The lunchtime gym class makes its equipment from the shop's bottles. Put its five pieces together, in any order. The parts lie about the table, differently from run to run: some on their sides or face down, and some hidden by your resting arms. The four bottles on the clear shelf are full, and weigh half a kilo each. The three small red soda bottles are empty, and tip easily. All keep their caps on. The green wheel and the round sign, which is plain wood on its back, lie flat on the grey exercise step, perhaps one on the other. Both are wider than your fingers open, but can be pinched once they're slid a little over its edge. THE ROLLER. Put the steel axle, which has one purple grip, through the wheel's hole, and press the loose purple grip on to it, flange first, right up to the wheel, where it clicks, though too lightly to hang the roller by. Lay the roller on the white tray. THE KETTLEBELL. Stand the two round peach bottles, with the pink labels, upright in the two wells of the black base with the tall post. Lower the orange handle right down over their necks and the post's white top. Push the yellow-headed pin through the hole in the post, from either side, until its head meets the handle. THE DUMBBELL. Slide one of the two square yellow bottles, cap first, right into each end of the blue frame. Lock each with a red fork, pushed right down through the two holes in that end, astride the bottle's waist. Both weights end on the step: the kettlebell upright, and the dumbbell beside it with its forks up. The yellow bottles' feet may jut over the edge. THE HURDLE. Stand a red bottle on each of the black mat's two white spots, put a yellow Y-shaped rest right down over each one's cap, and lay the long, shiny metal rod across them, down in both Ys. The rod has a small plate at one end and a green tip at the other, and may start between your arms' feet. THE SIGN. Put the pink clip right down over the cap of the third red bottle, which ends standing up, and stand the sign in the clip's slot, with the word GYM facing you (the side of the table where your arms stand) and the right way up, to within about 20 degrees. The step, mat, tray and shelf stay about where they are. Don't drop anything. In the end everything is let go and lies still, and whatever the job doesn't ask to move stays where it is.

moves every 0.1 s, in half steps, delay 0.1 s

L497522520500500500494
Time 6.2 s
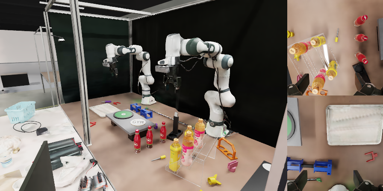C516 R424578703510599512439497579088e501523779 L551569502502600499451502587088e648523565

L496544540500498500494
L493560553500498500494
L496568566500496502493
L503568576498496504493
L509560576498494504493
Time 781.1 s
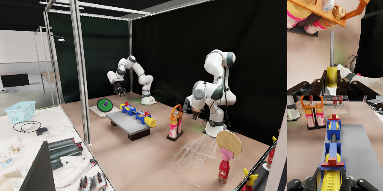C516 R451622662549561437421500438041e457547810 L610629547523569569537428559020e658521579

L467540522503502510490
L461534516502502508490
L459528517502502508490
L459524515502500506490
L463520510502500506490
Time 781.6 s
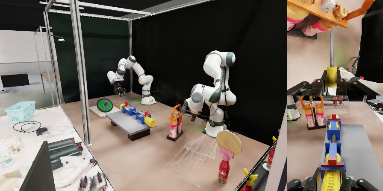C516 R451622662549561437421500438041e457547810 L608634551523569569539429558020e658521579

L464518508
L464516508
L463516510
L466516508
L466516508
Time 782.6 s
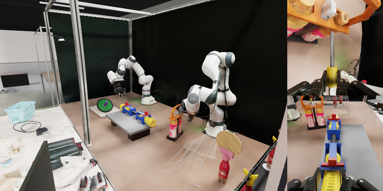C516 R451622662549561437421500438041e457547810 L604636554523569569542429557020e657521577

L474510502500494502490
L476510501
L476510501
L476510501
L480510501
L488506501
L494504498
L496500496
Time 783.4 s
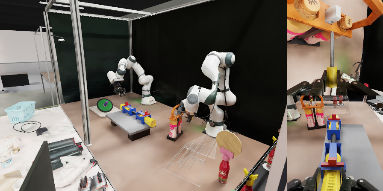C516 R451622662549561437421500438041e457547810 L602637555521569569541429558020e656521576

L496498496
L496498496
L496498496
L496498496
L496498496
L496498496
L496496496
L496496496
L498496496
L494496498
L490494501500502498490
L486494501
L484494503500504496490
L484494503
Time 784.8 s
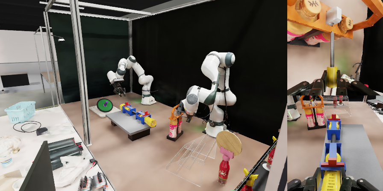C516 R451622662549561437421500438041e457547810 L601638555521569569541429558020e656521576

L486496503
L490496501
L490496501
L492496500
L494496500
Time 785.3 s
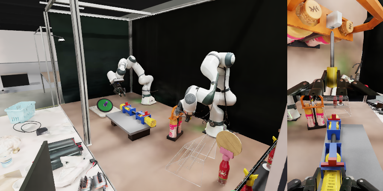C516 R451622662549561437421500438041e457547810 L599637556522569569540429558020e655521575

L496496500
L496496500
L496496500
hold
hold
L504498498
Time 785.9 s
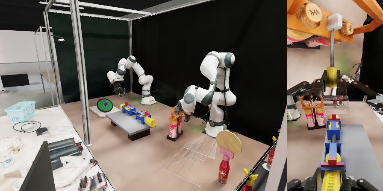C516 R451622662549561437421500438041e457547810 L598637556523569569541429557020e655521574

L504498498
L506498498
L506498498
L506498498
L506498498
L504498500
L502498502
L500496502
L496496504
L494496504
L494498506
L493498508
L493498508
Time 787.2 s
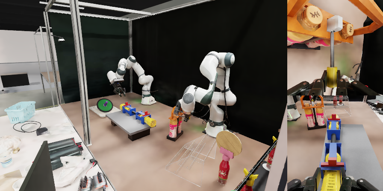C516 R451622662549561437421500438041e457547810 L597637556523569569541429557020e655521574

L491498509
L489498511
L491498509
L493500508
L494500508
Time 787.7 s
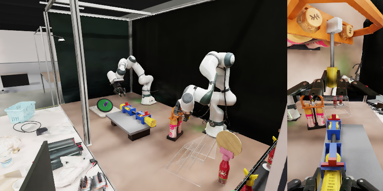C516 R451622662549561437421500438041e457547810 L597637557524569568541429557020e654521574

L494500508
L494500508
L494500508
L494500508
L496500506
L498500504
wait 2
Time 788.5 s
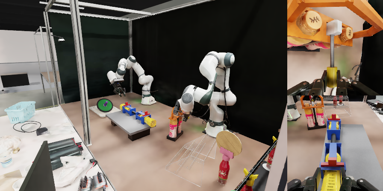C516 R451622662549561437421500438041e457547810 L596637558523568569540428557020e654521574

hold
L496500504
L491500509
L487502511
L483502513
L481502513
L481502513
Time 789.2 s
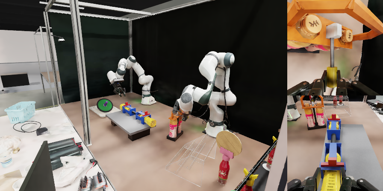C516 R451622662549561437421500438041e457547810 L594636559523568569540428557020e654521574

L479502513
L479502513
L479502515
L479502513
L479502513
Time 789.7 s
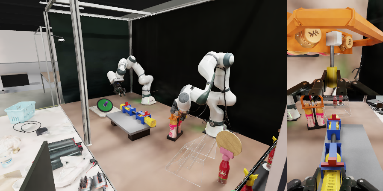C516 R451622662549561437421500438041e457547810 L591637561524568569540428557020e653521573

L479500513
L479500513
L479500513
L483500511
L485500509
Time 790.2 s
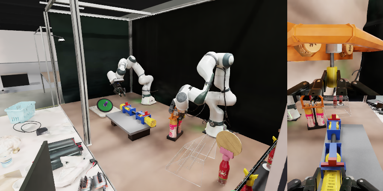C516 R451622662549561437421500438041e457547810 L588637564524568569540428557020e653521572

L486500507
L486500507
L486500507
L484500507
L485500509
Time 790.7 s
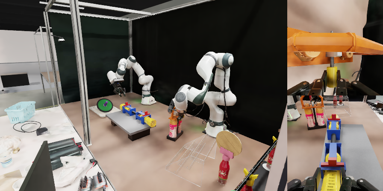C516 R451622662549561437421500438041e457547810 L587637565524568569540428557020e652522572

L486500507
L490500505
L492500502
L492500502
L492500502
L492500502
L494500500
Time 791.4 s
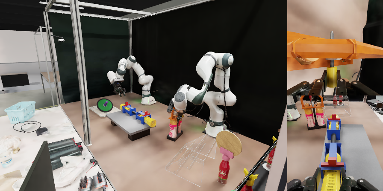C516 R451622662549561437421500438041e457547810 L586637565524568569540428557020e652522572

L494500500
L494500500
L494500500
L494500500
L496500500
L496500500
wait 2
L498500498498500500514
L498500498498500500514
L498500498498500500514
L500502498498502500509
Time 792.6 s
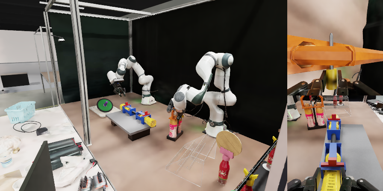C516 R451622662549561437421500438041e457547810 L585636566523568569541428557030e652522572

L506504494
L508504494
L508504494
L508504494
L508504494
L508504494
L508504494
L505498488
L503492482
L498482470
L496470460
L490452442
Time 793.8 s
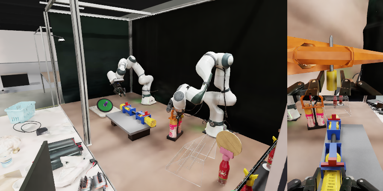C516 R451622662549561437421500438041e457547810 L584636565523569569541429557034e652522572

L490436430
L494424432501492490500
L498416438501484486500
L505430454501472480504
L510444467501464476500
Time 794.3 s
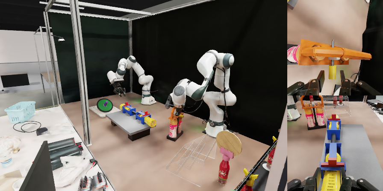C516 R451622662549561437421500438041e457547810 L579624557520569569537429560034e652522570

L513456481502460472507
L514460493502456474500
L510462499504452474505
L510460501505452476500
L514460503505452476500
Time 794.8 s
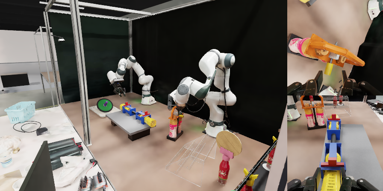C516 R451622662549561437421500438041e457547810 L578619553513566574508425566042e653522569

L518458505505452476500
L521460509505450476500
L523462513504450474500
L523464515506450474500
L523464517506452474500
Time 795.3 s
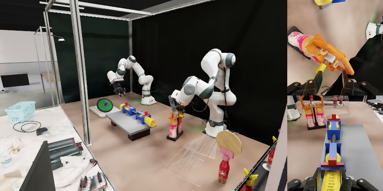C516 R451622662549561437421500438041e457547810 L576614552502562578476424561043e654521571

L521462521508452473500
L522460525508452473500
L522470529507462480500
L522480531503474488500
L520488533502482494500
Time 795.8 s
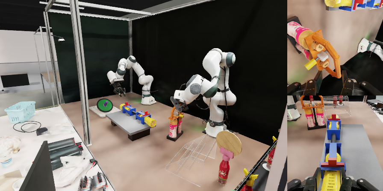C516 R451622662549561437421500438041e457547810 L576609554492559581449428548043e657521576

L518492533502486496500
L518494531502486496500
L516494529500488496500
L515494523500490498500
L515494519498492500500
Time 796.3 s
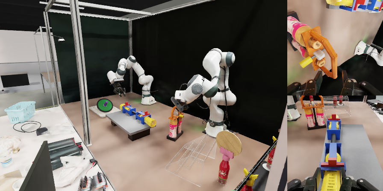C516 R451622662549561437421500438041e457547810 L576609557489557581444429543043e658521580

L515494515498494500500
L513494515498494500500
L513494513498494500500
L513494513498494500500
L513494513498494500500
L513494513498494500500
L513494513498494500500
L513494511
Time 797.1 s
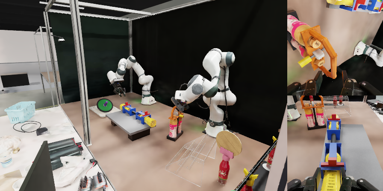C516 R451622662549561437421500438041e457547810 L576609558489557581443429542043e658521581

L512494507
L508492504
L506494500
L502496498
L500496498
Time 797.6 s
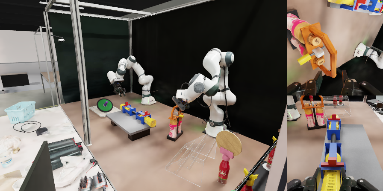C516 R451622662549561437421500438041e457547810 L578608560487559580442430542043e660521586

L500496496
L500496496
L500496496
L500496496
L498496496
L498496496
L498496498
L498496498
L498496498
L495510514
L492522533
L491534547
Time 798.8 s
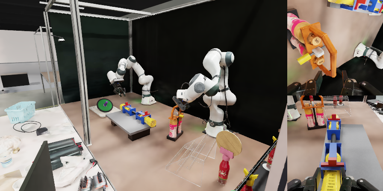C516 R451622662549561437421500438041e457547810 L578608561487558580442430541043e660521586

L491542553
L492538541
L492534535492502502500
L494530528492502504500
L492526527492502504500
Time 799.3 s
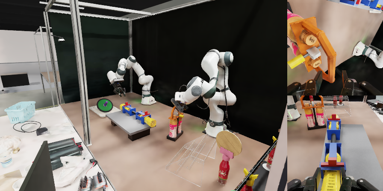C516 R451622662549561437421500438041e457547810 L577613568487556582441429539043e659521588

L493526524494502504500
L493524520494502504500
L493522518494502504500
L493520516494502504500
L493520516492504504500
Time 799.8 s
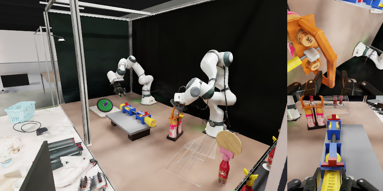C516 R451622662549561437421500438041e457547810 L577616572487556582441430539043e660521590

L493520516492504504500
L493516514492504504500
L495512510494504504500
L494510506494502506500
L494508504494502506500
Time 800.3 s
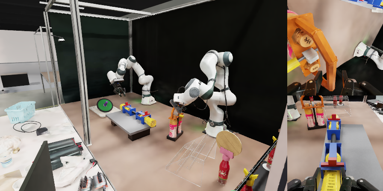C516 R451622662549561437421500438041e457547810 L576618574488556582441430539043e660521591

L496508504494502506500
L496508502494504504500
L496508502494504504500
L496508502494504504500
L496508502494504504500
L496508502494504504500
L496508502494504504500
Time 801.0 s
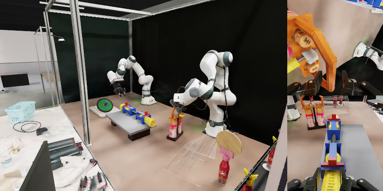C516 R451622662549561437421500438041e457547810 L576618574487557581441430540043e660521591

L498506502496502504500
L502504500
hold
hold
hold
L502500498498500502460
